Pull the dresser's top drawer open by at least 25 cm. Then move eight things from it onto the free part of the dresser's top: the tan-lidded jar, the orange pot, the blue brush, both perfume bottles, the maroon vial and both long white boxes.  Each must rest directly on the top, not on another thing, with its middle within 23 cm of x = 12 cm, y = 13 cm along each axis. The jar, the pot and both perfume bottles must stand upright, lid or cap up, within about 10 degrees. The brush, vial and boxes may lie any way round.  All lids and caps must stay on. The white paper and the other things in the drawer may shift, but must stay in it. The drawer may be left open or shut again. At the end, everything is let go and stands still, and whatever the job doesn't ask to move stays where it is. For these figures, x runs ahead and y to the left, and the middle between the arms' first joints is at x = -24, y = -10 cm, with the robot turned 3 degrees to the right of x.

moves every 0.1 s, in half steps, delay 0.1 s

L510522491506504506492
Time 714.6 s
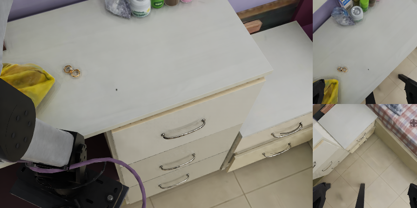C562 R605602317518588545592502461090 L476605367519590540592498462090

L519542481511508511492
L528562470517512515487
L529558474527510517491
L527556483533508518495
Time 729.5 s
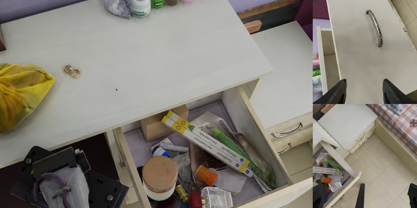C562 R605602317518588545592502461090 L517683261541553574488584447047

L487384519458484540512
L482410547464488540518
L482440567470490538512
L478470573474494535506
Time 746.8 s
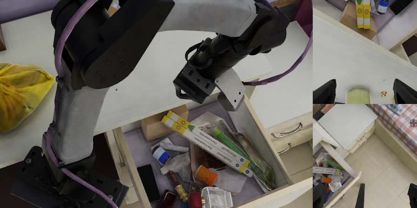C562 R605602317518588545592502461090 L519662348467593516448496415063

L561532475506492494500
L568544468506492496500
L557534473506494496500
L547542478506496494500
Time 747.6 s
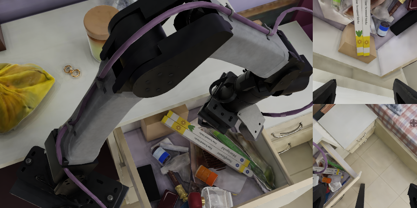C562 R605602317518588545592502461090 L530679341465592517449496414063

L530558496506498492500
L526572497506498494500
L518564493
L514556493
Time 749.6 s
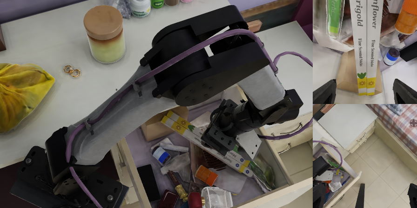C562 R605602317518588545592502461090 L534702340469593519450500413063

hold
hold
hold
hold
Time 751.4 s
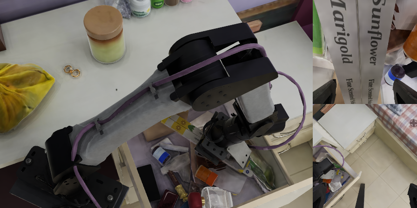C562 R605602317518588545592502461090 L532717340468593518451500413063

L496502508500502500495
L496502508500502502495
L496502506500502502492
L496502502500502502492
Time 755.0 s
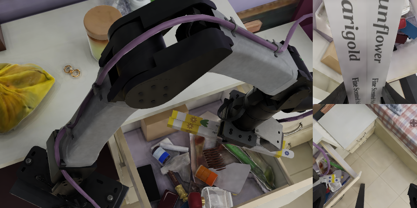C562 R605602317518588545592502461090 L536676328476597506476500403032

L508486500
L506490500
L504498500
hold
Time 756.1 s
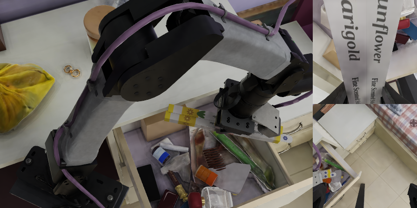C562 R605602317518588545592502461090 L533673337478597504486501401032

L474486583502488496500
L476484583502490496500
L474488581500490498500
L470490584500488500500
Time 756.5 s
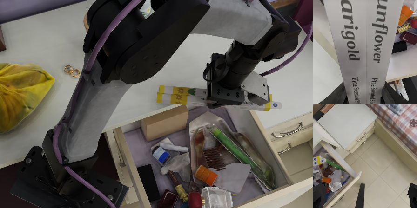C562 R605602317518588545592502461090 L530671351481598502497502400032

L466496584498488500500
L464504578496488502500
L460512576494490504500
L460516574492490506500
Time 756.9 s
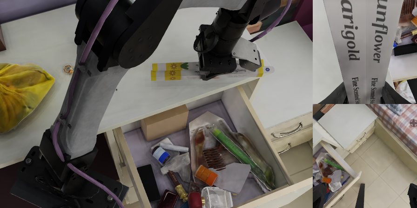C562 R605602317518588545592502461090 L525667365485599503508504400032

L464516574492490504500
L464518576492488504500
L462522574492488504500
L464526568492488504500
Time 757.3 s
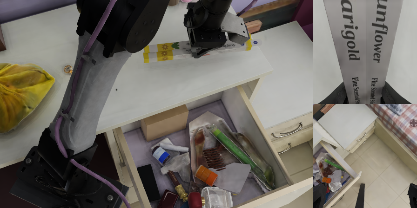C562 R605602317518588545592502461090 L521665379485599501517504402032

L472528542492494504500
L478536529492498504500
L483542523490502505500
L485548527492502504500
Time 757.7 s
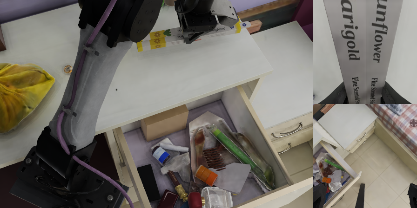C562 R605602317518588545592502461090 L517666387485599500522503403032

L485546523492502502500
L487546513494502502500
L492544506494504502500
L498546504496504502500
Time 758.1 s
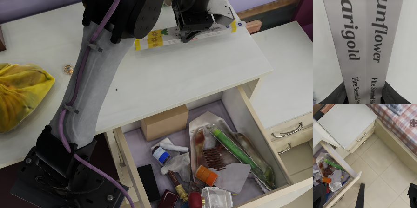C562 R605602317518588545592502461090 L516669389485599499523502403032

L500552502496504502500
L498548502
L498548500496504502500
L496550498494504502500
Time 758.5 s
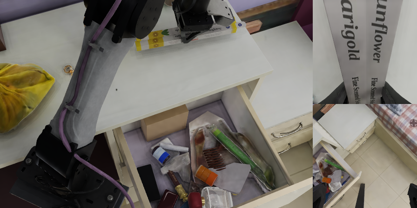C562 R605602317518588545592502461090 L516671390485599499523503403032

L494552496494504502500
L494552494494504502500
L494546494494504504500
L494542496494504502500
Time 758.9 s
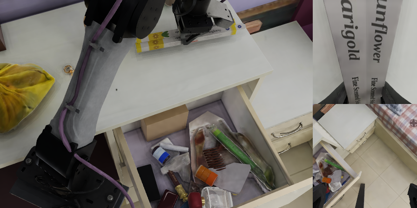C562 R605602317518588545592502461090 L516673390485599499523503403032

L496538498494504502500
L496538496494504502500
L494538496494502502525
L494532496494502502525
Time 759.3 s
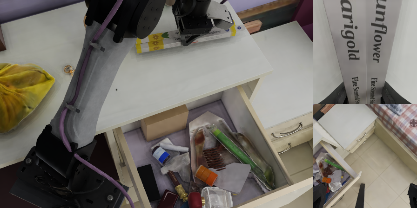C562 R605602317518588545592502461090 L516675390485599498522502402043

L496520498496502502515
L498508500
hold
hold
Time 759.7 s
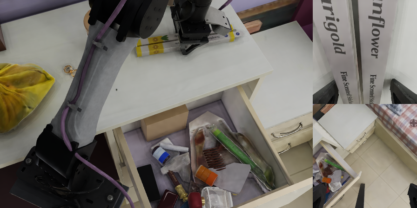C562 R605602317518588545592502461090 L516678389484599497521500402057

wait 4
L502474500
L506450502
L514408497498508502500
L522372493498516504500
L524388459494522506500
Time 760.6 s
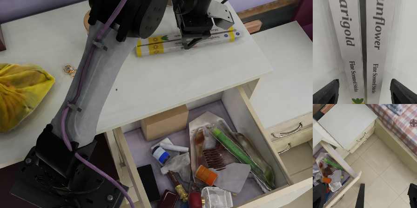C562 R605602317518588545592502461090 L518669392485599498519501402057

L522416423491526511500
L519444397487526513500
L519458397491524511500
L519466405496522506500
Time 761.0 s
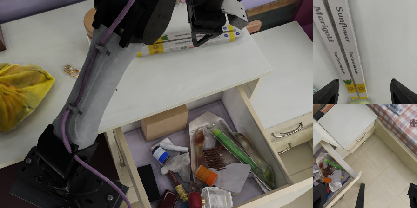C562 R605602317518588545592502461090 L523662380480598494507496400057

L517476409498522504500
L515478439502514502500
L521484445506514500500
L525490443506514498500
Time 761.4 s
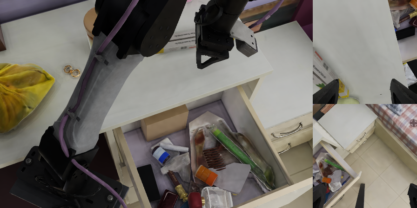C562 R605602317518588545592502461090 L525663367475597492496491400057

L524494427504516498500
L525486447506512496500
L527488446506512496500
L529492442506512496500
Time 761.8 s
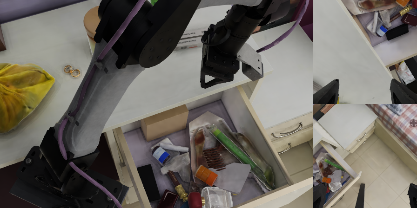C562 R605602317518588545592502461090 L528665357472596493487489401057

L526500427504514498500
L525494443504512496500
L525500443504512494500
L525506445502510494500
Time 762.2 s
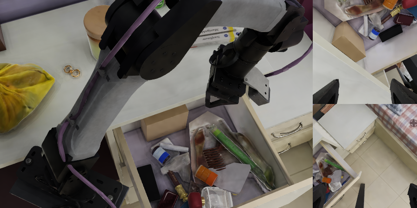C562 R605602317518588545592502461090 L531669347470595495478488403057

L524518433502512496500
L523508447502510496500
L523522449500510496500
L518536453500510496500
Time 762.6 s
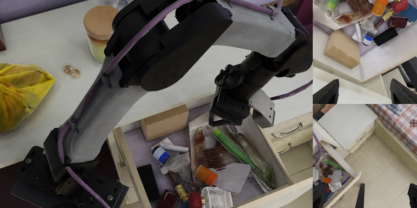C562 R605602317518588545592502461090 L533673338469595497470487405057

L513554447498514500500
L510544457498510500500
L512554461498512500500
L508564468498514500500
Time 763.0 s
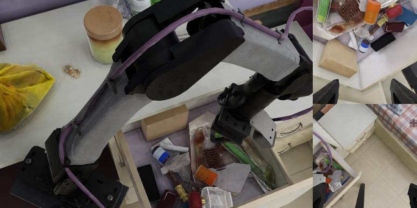C562 R605602317518588545592502461090 L534680331468595498464486408057

L506580466496516502500
L505562472496514502500
L507562474496516502500
L509564478498518500500
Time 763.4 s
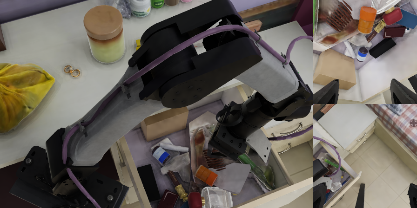C562 R605602317518588545592502461090 L534691327466594498459483410057

L505574476496520502500
L501562478496518502500
L501552482498514502500
L503540486500512500500
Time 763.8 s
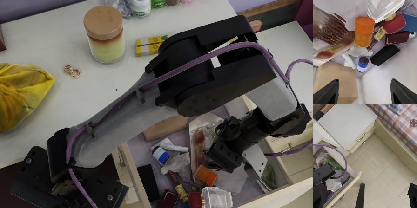C562 R605602317518588545592502461090 L534701325464593499453481414057

L503540486500510500500
L501536484500510500500
L499530486500508500500
L497524488500508502500
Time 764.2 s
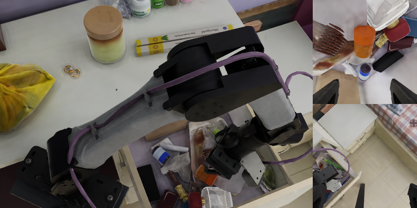C562 R605602317518588545592502461090 L535707323465594499450481416057

L497520490498508502500
L495520490498506502500
L497518490500506502500
L499518488500506502500
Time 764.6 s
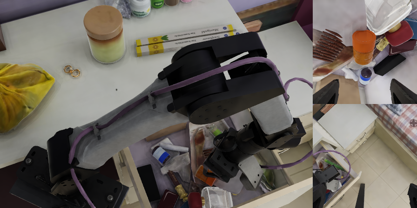C562 R605602317518588545592502461090 L535710323465594500448480417057

L499514488500506502500
L499508490
L500502494
L500500496
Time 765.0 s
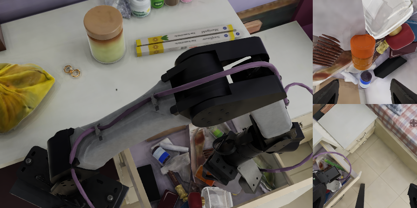C562 R605602317518588545592502461090 L535712322465594500447480417057

L500498494
L500498496
L498498496
hold
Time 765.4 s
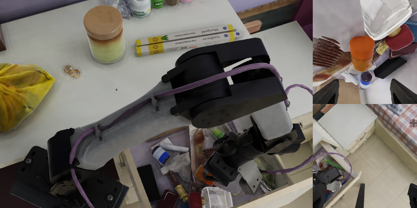C562 R605602317518588545592502461090 L535712321465594500446480418057

hold
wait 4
L492516502498502500500
L488532503496502498500
L484552503
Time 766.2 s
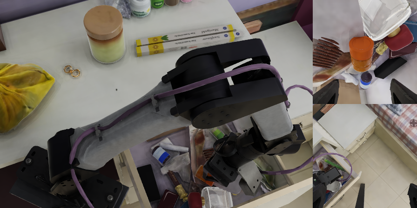C562 R605602317518588545592502461090 L535713321464593500445479419057

L484566503498504496500
L490564505498502494500
L498556508500500492500
L505542510500498492500
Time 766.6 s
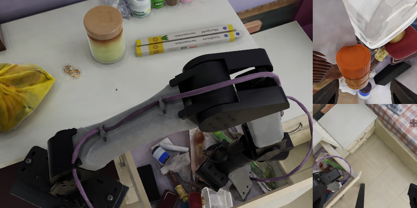C562 R605602317518588545592502461090 L531722320463593500444477421057

L508532508502498492500
L508522508500498494500
L508516508500498494500
L508512508500498494500
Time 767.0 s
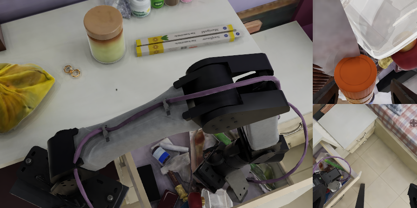C562 R605602317518588545592502461090 L530725321464593500443478421057

L510508507500496494500
L508506506500496494495
L508506506500496496495
L508506506500496496492
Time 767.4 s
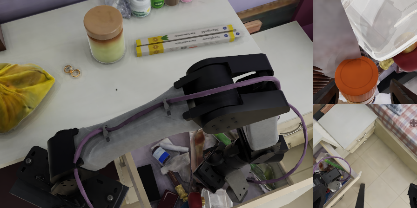C562 R605602317518588545592502461090 L531725321464593500443478421053

L506506506500498496492
L504504502500498496492
L504502500500498498492
L500500498500500500492
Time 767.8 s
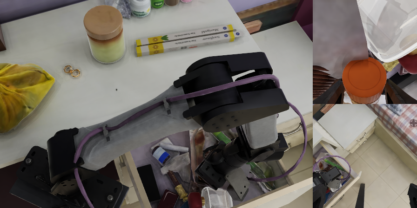C562 R605602317518588545592502461090 L532726322466594500444480420042

L498500496500500500492
L498500496500500500492
L498500496500500500492
L498500498500500500492
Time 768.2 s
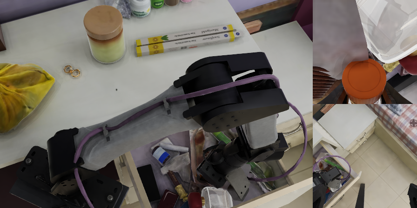C562 R605602317518588545592502461090 L532726322466594500444480420033

L498500498500500500495
L498500498500500500495
L498488498500500500506
L498478498
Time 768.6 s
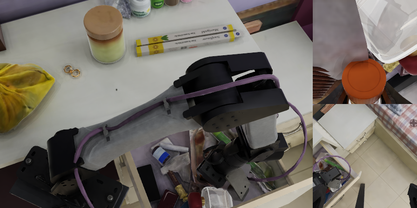C562 R605602317518588545592502461090 L532726322466594500444480420033

L498456500500496496500
L502434504500494492500
L519414509503486478500
L537402518506478464500
